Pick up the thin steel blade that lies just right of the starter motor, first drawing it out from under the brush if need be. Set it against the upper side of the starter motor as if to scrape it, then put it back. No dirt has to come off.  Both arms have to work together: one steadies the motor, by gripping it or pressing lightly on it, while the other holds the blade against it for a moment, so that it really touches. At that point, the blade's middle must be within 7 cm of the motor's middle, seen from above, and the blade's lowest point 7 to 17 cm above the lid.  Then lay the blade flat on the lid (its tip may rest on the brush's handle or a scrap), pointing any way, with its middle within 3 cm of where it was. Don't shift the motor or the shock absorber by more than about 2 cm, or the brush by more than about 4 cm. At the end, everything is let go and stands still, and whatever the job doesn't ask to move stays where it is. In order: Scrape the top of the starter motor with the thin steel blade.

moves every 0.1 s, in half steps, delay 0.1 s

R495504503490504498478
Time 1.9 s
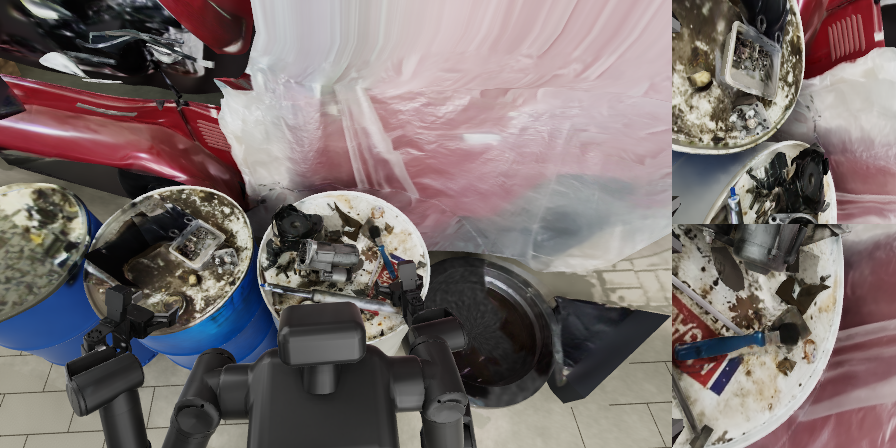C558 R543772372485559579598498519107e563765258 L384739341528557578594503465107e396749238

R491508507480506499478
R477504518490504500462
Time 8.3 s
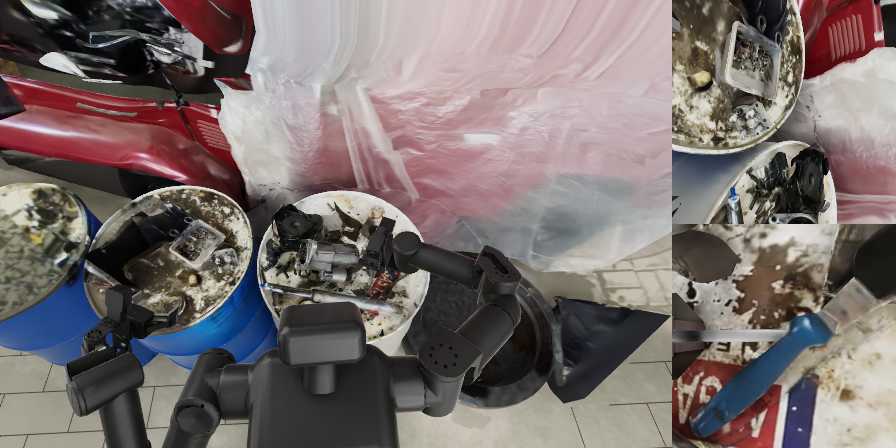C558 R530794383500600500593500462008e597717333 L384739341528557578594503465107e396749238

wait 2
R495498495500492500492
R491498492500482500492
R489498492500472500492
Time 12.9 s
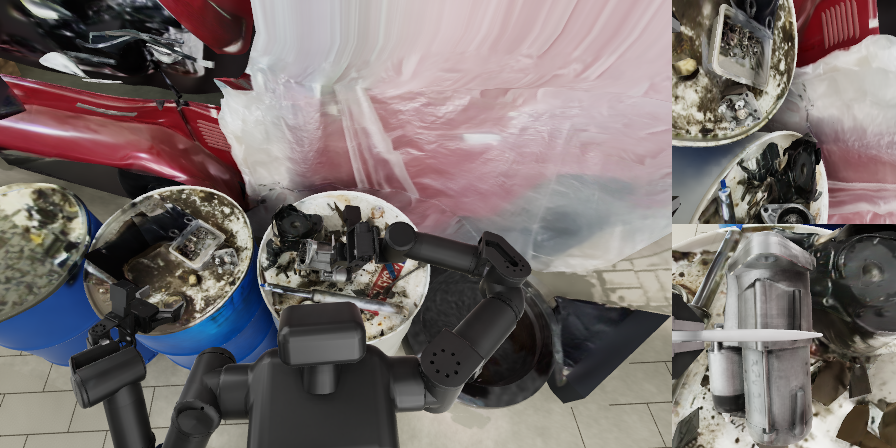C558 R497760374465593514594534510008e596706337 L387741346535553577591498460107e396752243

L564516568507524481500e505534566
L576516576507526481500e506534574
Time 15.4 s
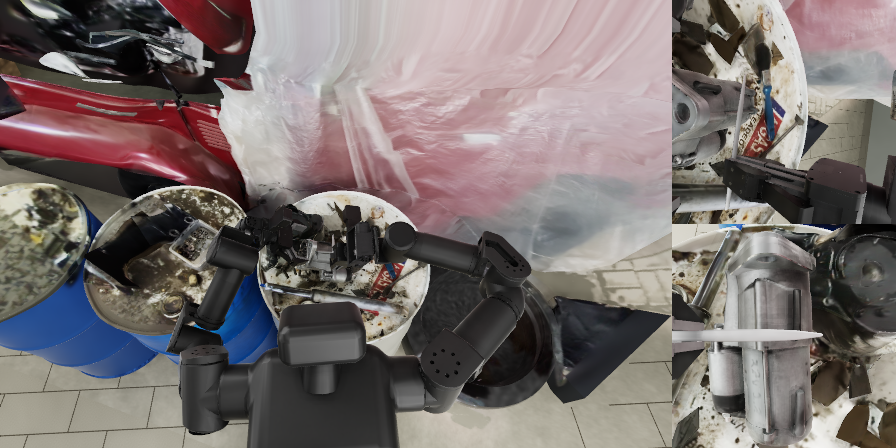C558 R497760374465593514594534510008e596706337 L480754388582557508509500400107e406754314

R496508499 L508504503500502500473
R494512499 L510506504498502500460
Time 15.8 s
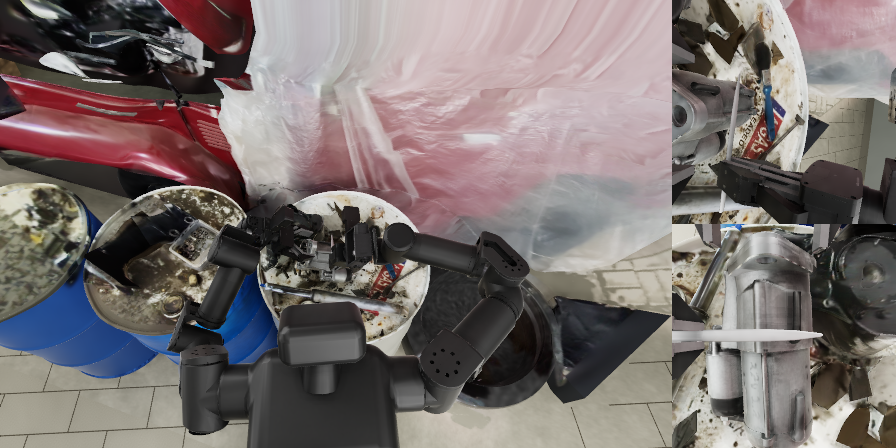C558 R496761374465593514594534510008e596707337 L481754388582557507509500400069e407754314

R498510500 L506502501500500500475
R498510498 L504500501500500500478
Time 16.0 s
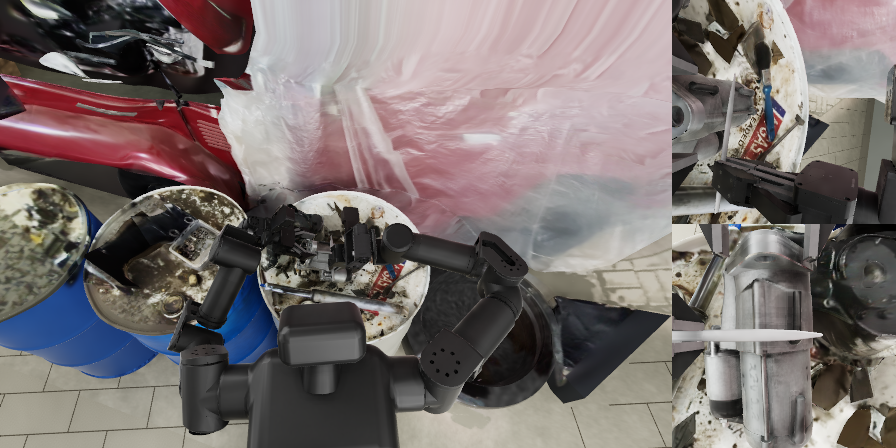C558 R496762374465593514594534510008e595707338 L482755388582557507509500400057e407754314

R498510500 L502500500500500500485
R498510500
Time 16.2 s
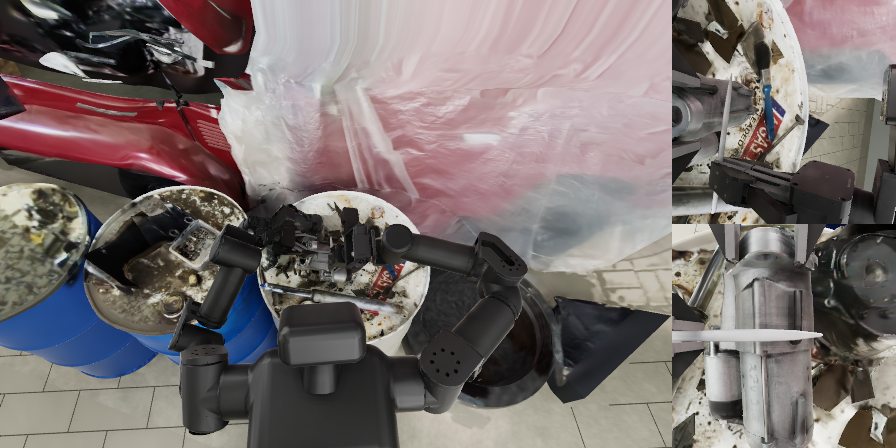C558 R495763374465593514594534510008e595707338 L482755388582557507509500400039e407754315

R498508500
R498506500 L500500500500500500486
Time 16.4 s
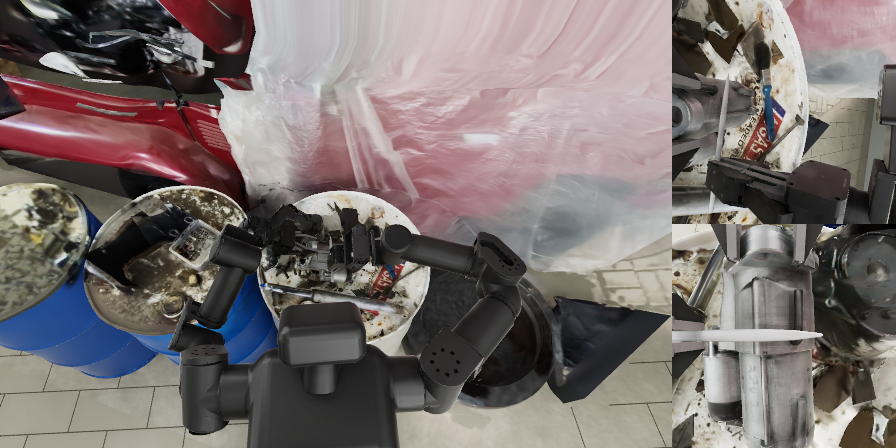C558 R495763374465593514594534510008e595708338 L482755388582557507509500400039e407754315

R498506498 L500500500500500500486
R500508498e498512498 L500500498500502500489
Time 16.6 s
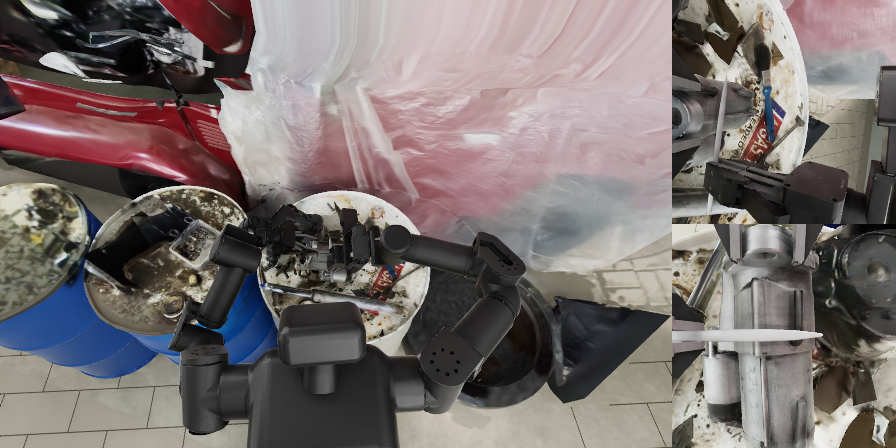C558 R495763374465593514594534510008e594708338 L482755389581558507509500400036e408754315

R500508498e498514498 L500500498500502500489
R498506498 L500500498500500500489
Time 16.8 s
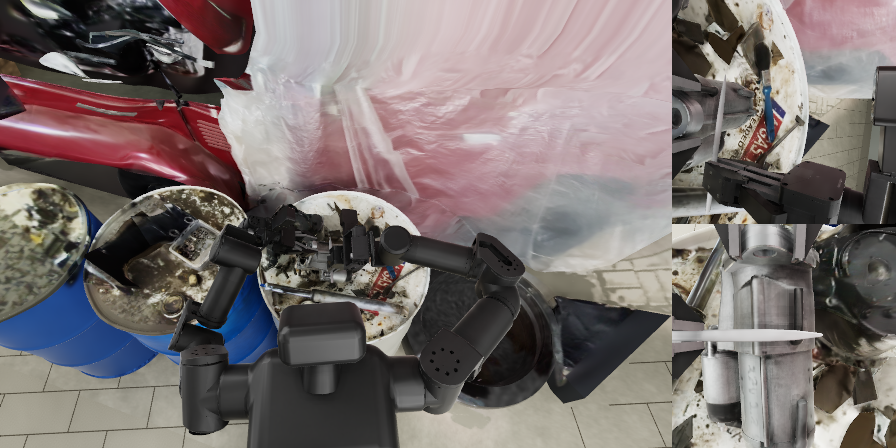C558 R495764374465593514594534510008e594709338 L482755389582557507509500400036e408754315

R498506500
R500506500
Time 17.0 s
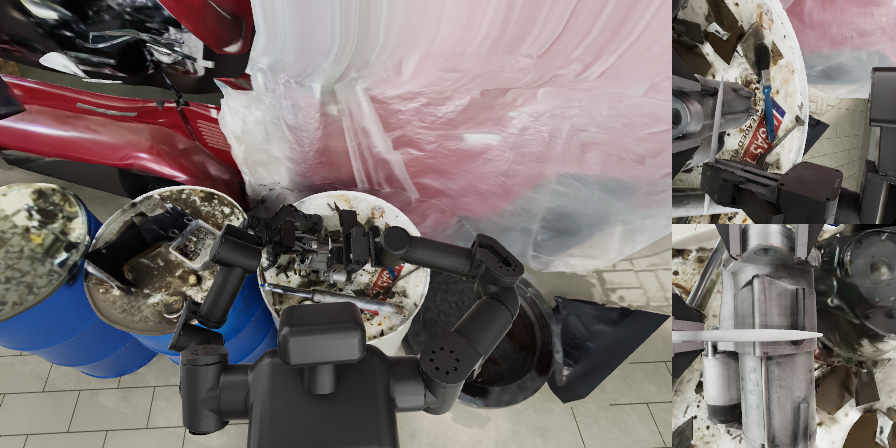C558 R495765374465593514594534510008e594710338 L482755389582557507509500400036e408754315

R500506500
R500506500
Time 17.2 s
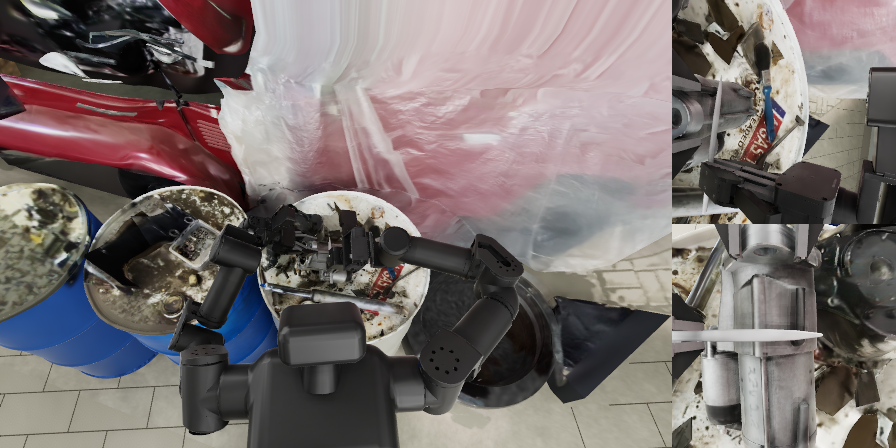C558 R495765374465593514594534510008e594710338 L482755389581558507509500400036e408754315

R500506500
R500506500
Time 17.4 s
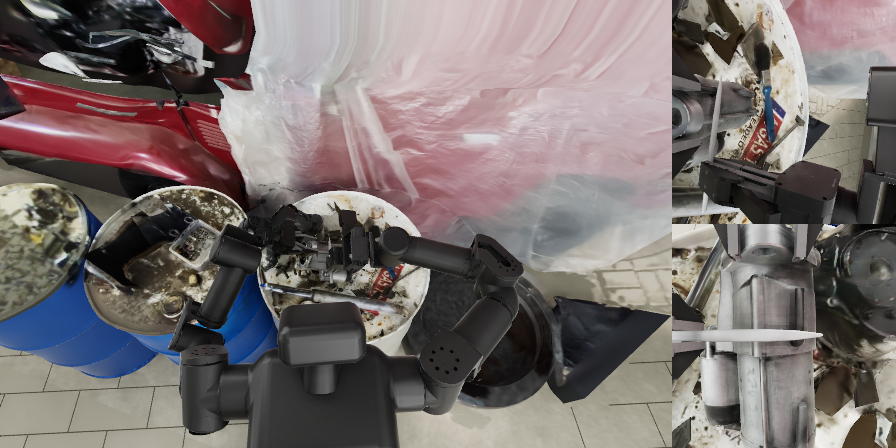C558 R494765374465593514593534510008e594710338 L482755388581558507509500400036e407754315

R500506498
R500508498
R500508498
R500508498
R500506498
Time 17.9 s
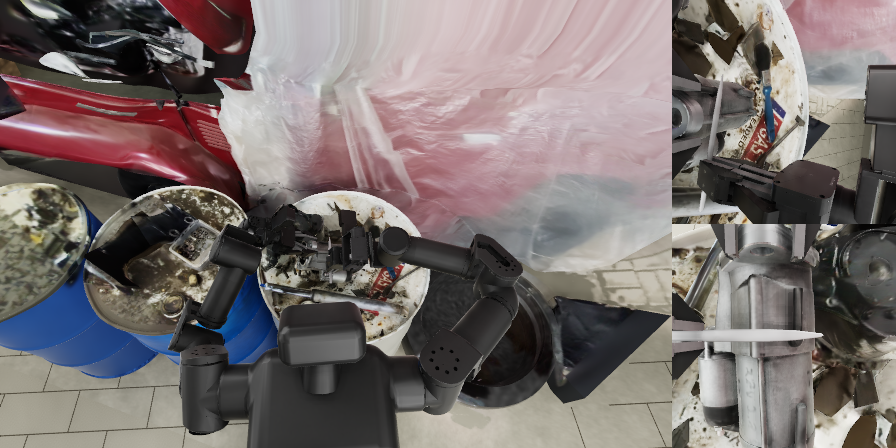C558 R494765374465593514593534510008e594710338 L482755388581558507509500400036e407754315

R500504498
R500504498
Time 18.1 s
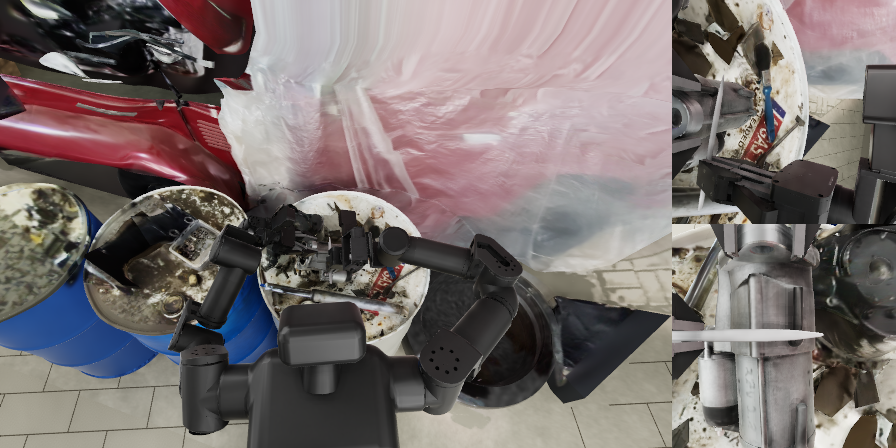C558 R494766374465593514594534510008e594710338 L482755388581558507509500400036e407754315

R501504496
hold
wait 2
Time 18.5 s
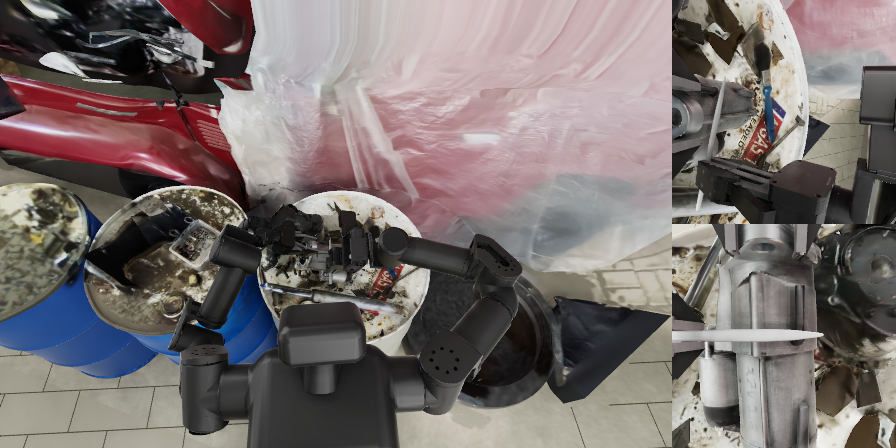C558 R494766374465593514594534510008e594710338 L482755388581558507509500400036e407754315

hold
R508482501
R516464503
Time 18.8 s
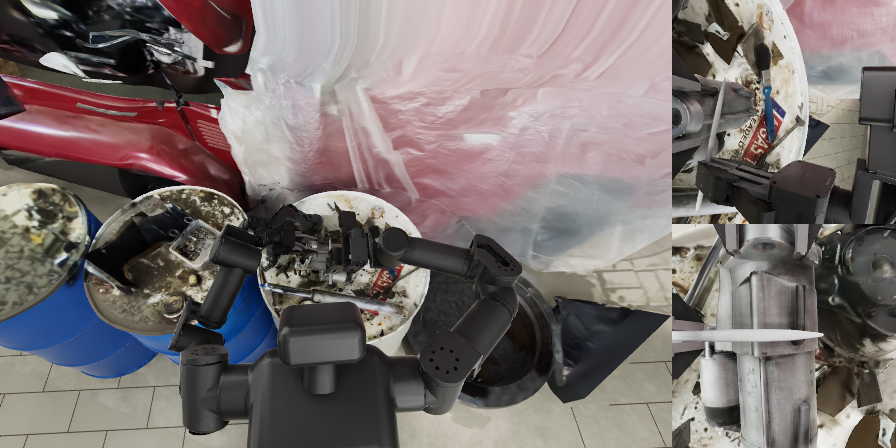C558 R494766373465593513594534510008e594710338 L482755388581558507509500400036e407754315

R540466515501500496492
R561478523501502492492
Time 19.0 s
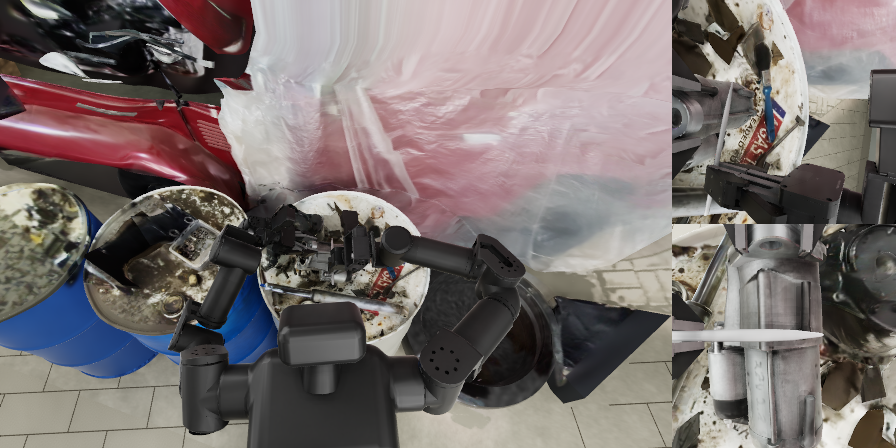C558 R497764373466593511594533510008e595709337 L482755388581558507509500400036e407754315

R567490526500504490492
R565494525500502490492
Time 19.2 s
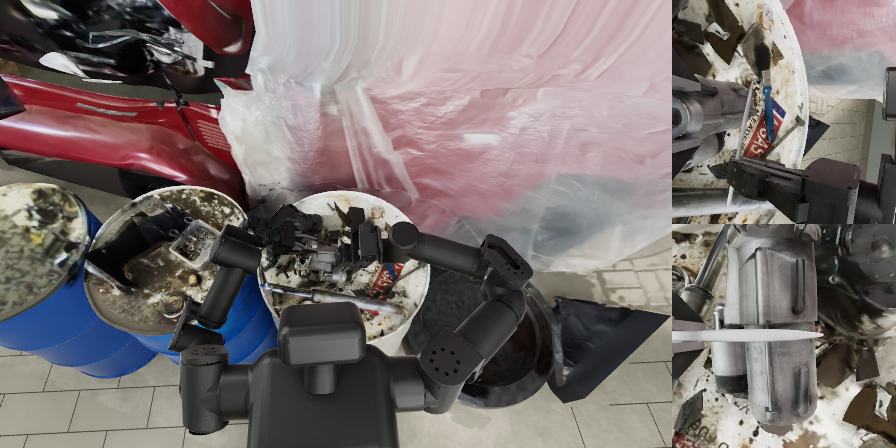C558 R503763374469595511595530509008e598707335 L482755388581558507509500400036e407754315

R569500524498502489492
R567500524498502489492
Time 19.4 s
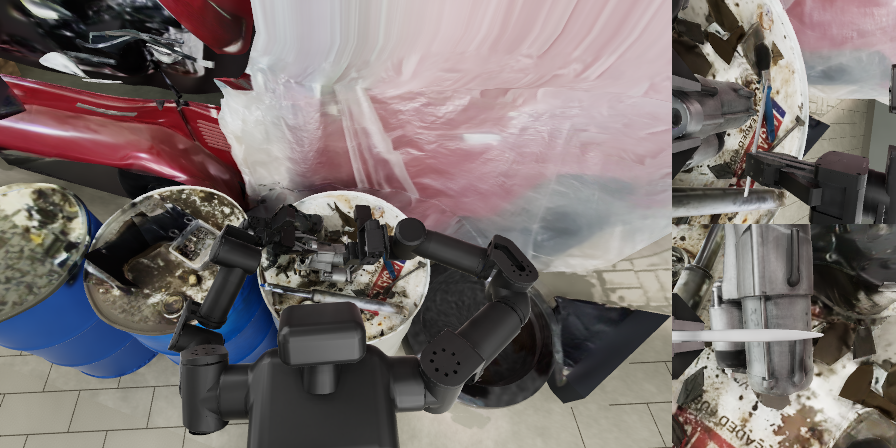C558 R510764376473596510596526509008e600706334 L482755388581558507509500400036e407754315

R567502524498502489492
R569502524498502489492
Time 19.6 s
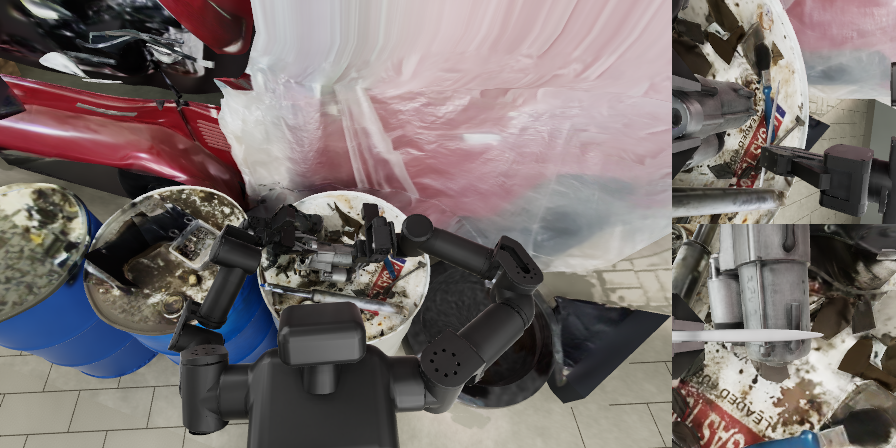C558 R517765377477597508597523508008e602705332 L482755388581558507509500400036e407754315

R569502524498504489492
R556520520496504485492
